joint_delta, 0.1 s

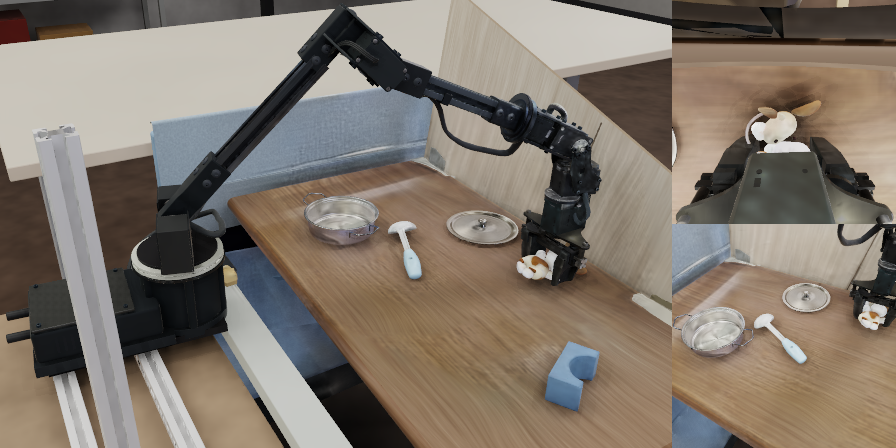R joints -11 44 -22 3 66 -16, 425 -81 16, -1 0 -100, 7 -100 0, 40. Camera -90 -612 448, 35 81 -47, 91 -40 0

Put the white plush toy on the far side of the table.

R502500512501482496494
